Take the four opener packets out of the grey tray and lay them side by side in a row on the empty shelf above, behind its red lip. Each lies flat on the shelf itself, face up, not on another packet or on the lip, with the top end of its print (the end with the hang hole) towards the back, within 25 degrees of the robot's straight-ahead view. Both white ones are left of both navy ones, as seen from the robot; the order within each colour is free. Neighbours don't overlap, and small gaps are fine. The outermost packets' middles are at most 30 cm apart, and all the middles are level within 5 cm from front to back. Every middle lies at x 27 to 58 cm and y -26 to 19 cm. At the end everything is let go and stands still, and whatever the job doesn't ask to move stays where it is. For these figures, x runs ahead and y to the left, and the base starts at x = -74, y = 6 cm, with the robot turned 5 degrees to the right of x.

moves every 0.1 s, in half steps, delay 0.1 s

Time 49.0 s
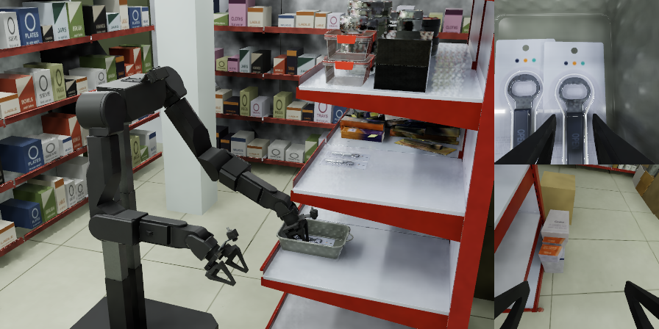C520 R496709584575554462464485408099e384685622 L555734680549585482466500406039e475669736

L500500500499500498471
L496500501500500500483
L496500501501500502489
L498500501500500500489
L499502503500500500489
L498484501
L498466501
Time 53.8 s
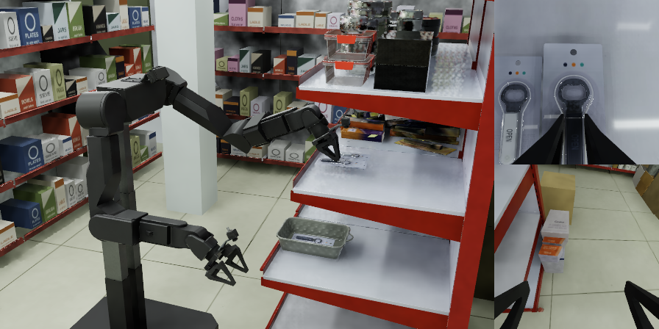C520 R496709584575554462464485408099e384685622 L577645663552583479466497406021e501635725

L495530493
L495512491
L496504489
L496502489
L496502489
L497502491
L497502491
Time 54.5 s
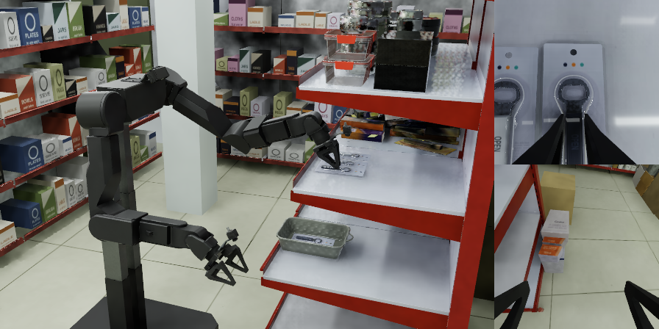C520 R496709584575554462464485408099e384685622 L577650664550584480466497406021e500636725

L497500493
L497498493
L497498493
L497498493
L498498494
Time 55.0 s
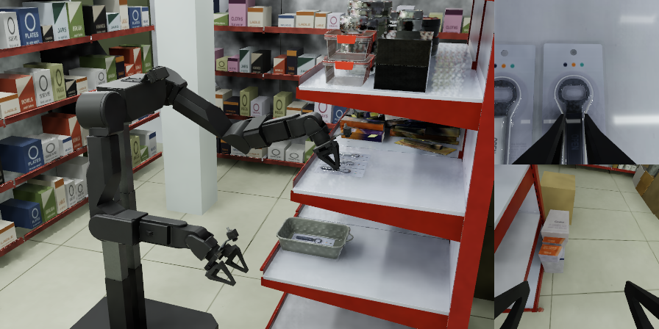C520 R496709584575554462464485408099e384685622 L577651663549585479466497406021e500636725

hold
hold
hold
L500498500500500500514
L501500502500500500514
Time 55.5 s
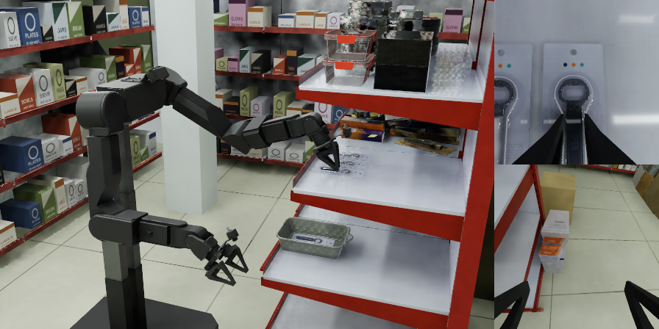C520 R496709584575554462464485408099e384685622 L577651663549585479466497406022e500636724

L500498500500500500511
hold
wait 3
L486466507497500493500
L473434512496500484500
L437424538489504466507
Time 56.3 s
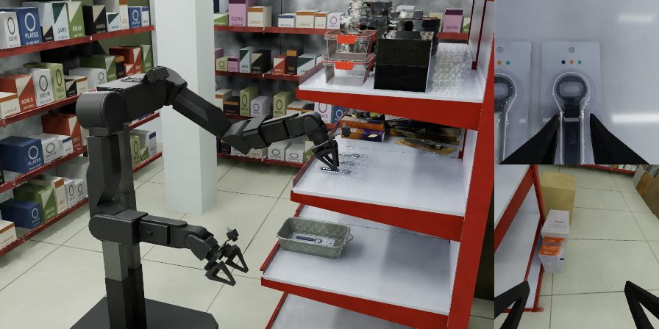C520 R496709584575554462464485408099e384685622 L575648662550584478465496406033e499638726

L408444573486504456507
L381476593487506454500
L370476591484510452500e422594634
L382498585487510458500e413578628
L397538583493508469500
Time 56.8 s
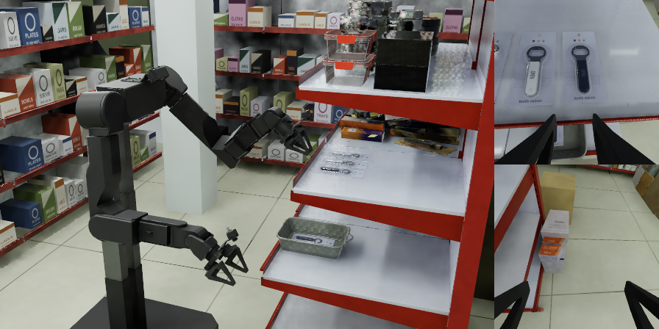C520 R496709584575554462464485408099e384685621 L552641678573560467461497408039e486658746

L439602561500502496500
L474634546507498512500
L506638540510494515500
L514650544513492519500
L511664547515490522500
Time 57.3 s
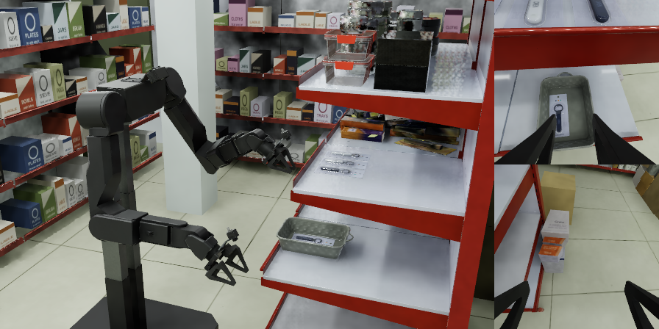C520 R496709585575554462464485408099e384685621 L541666688573558465459497409039e468670763

L510662545513490523500
L520658537513492525500
L531658533514492527500
L547646519513490529500
L562630505513490529500
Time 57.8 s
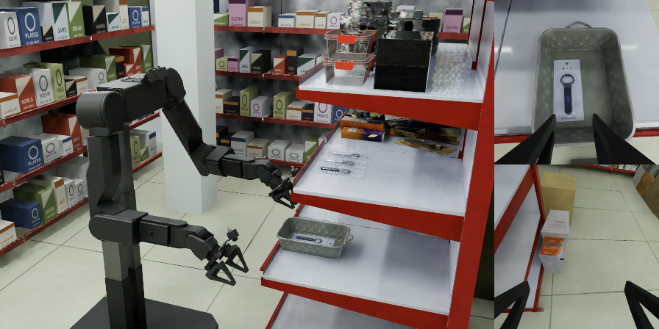C520 R496709585575554462464485408099e384685621 L546705696562575475464499407039e464673763

L563590498510494522500
L548572502509494518500
L521546509507496512500e520490469
L505522507505498507500
L503498503
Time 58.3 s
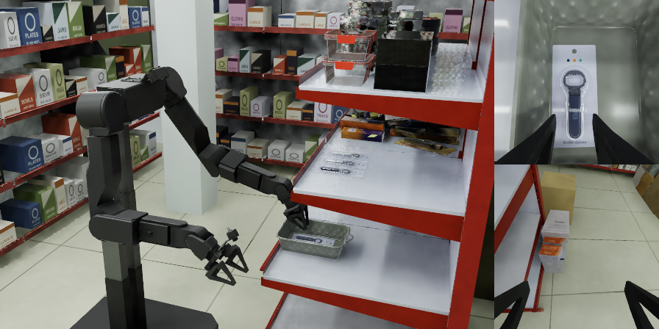C520 R496709585575554462464485408099e384685621 L557724695550585483468500405039e473669752

L503496503
L505494502
L505494502
L503496501
hold
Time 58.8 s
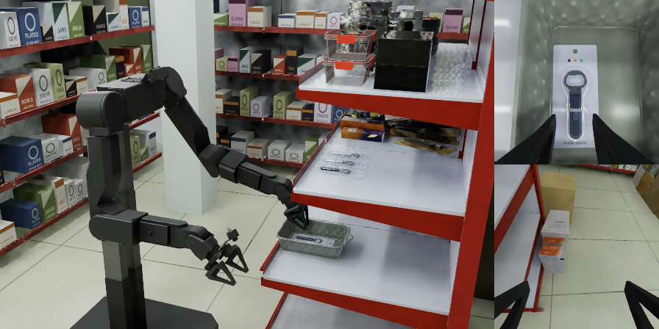C520 R496709585575554462464485408099e384685621 L557724695550585483468500405039e473669751

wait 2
L512516493
L526532488
L518548491
L510548498
L498546507
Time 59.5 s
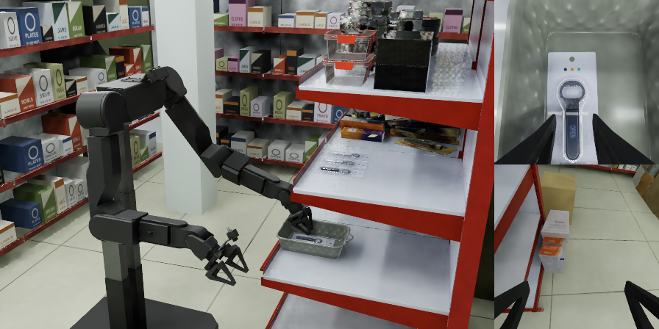C520 R496709585575554462464485408099e384685621 L561729693552583482467500406039e476668746

L496536506
L501516502
L503500497
L502496495
L503496497
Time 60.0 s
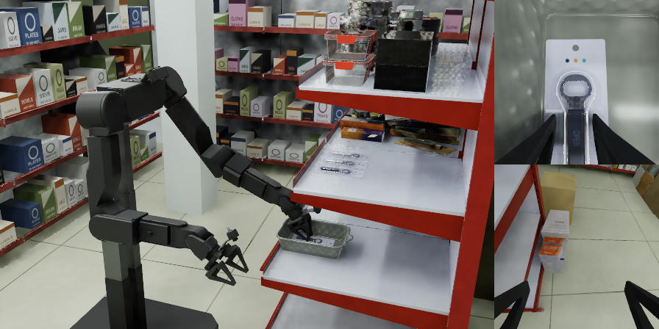C520 R496709585575554462464485408099e384685621 L560735694551585484468501405039e477667744

L500496496
L500496496
L503496497
L503496497
hold
hold
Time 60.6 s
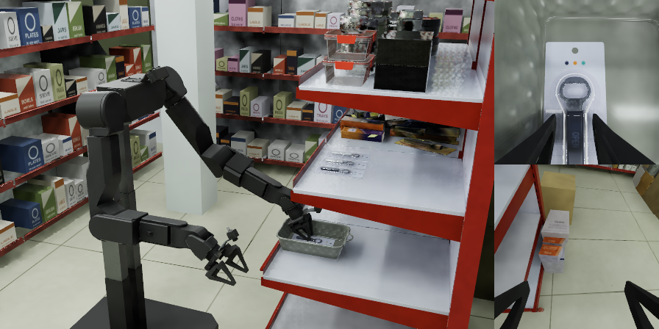C520 R496709585575554462464485408099e384685621 L561734694551585483468500405039e477667744

hold
hold
L498500501500500500471
L498500501500500500471
L498500501500500500483
L498500501500500500489
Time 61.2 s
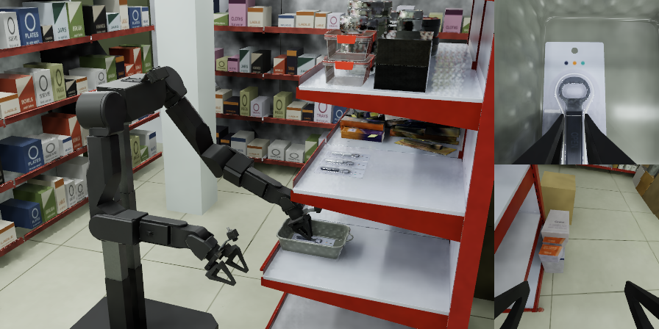C520 R496709585575554462464485408099e384685621 L561734694551585483468500405021e477667744

L498500501500500500489
L500498500500500500489
L500482500
L500468500
L501434502
L499414509
L502414516500502494490
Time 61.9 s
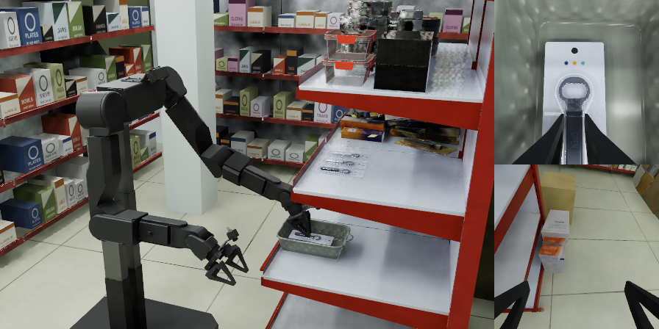C520 R496709585575554462464485408099e384685621 L559728691548586482468498405021e476668745

L502424516501502491490
L500456513502500493490
L500482513
L502498516
L504498518
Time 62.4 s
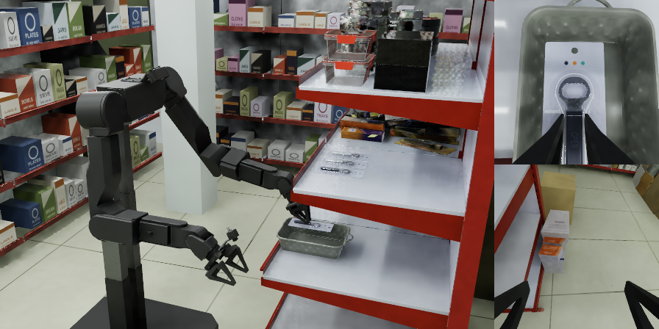C520 R496709585575554462464485408099e384685621 L558716692550585481467498406021e475668750

L504498518
L504498518
L503498514
L502498510
L501496504
hold
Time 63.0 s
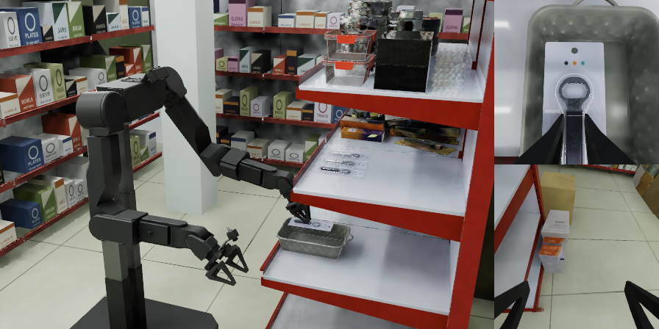C520 R496709585575554462464485408099e384685621 L558717693550585482468500405021e474669752

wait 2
L478476498496502489490
L454452496492506479490
L420426491488510468490
L410404488485510459490
L404382476480514456490
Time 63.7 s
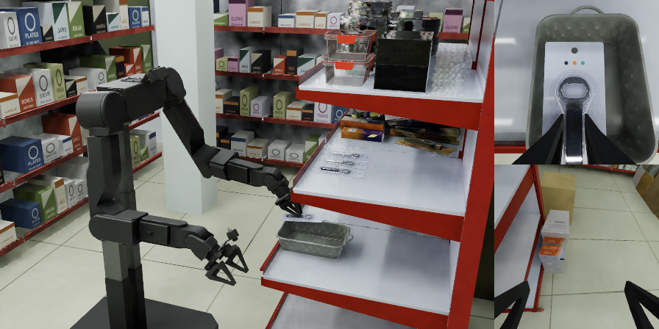C520 R496709585575554462464485408099e384685621 L548708695563575479466502406021e464673759

L405376473478514459490
L420362468480512463490
L431358464482512468490
L451352454485510476490
L467348452489508481490
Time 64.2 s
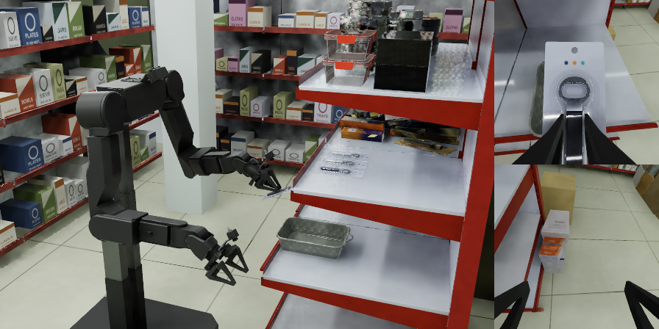C520 R496709585575554462464485408099e384685621 L528680691579549465459501409021e450678767

L493346434488508485490e555498429
L509342422490506489490e576492399
L534362408492500501490
L554376405498498507490
L575396398503498514490
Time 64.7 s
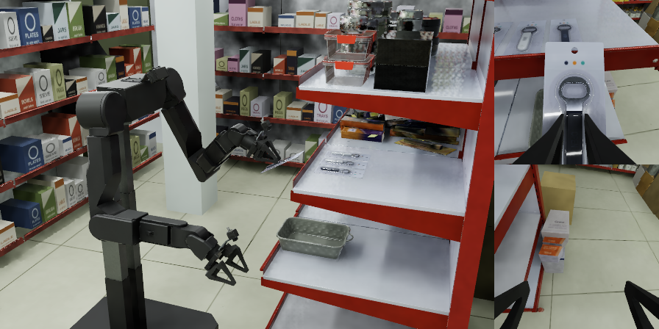C520 R496709585575554462464485408099e384685622 L529647677581545463457501410021e465674750

L583418397507498519490
L599448399512494527490
L608470400515492535490
L617504406515490541490
L617528414517488545490
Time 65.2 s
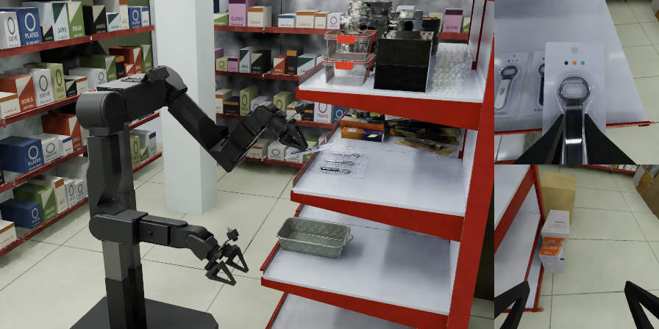C520 R496709585575554462464485408099e384685622 L551631655572563471462501408021e489652722

L595572435517490545490
L575598442516492543490e530398436
L538602465512496534490e516440462
L513590489512496521490
L495556491504500511490
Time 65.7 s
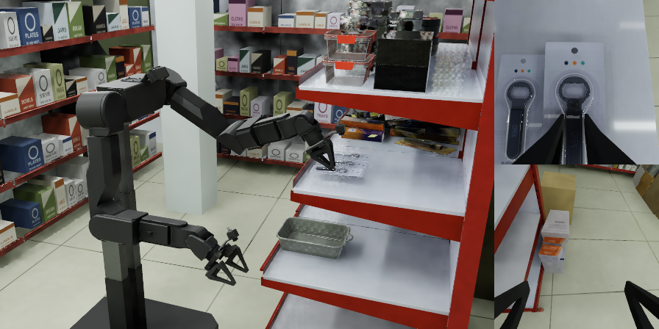C520 R496709585575554462464485408099e384685622 L570645644554583483468501405021e497632708

L487530483
L488512479
L488502479e502492495
L489500481e503490497
L496498489
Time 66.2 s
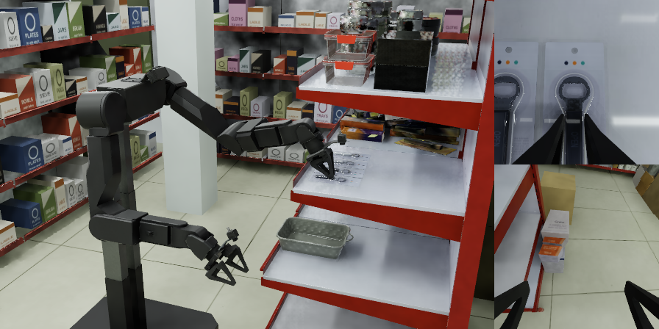C520 R496709585575554462464485408099e384685622 L569651643551585483468501405021e497633708

L497500491
L495500491
L498500494
hold
hold
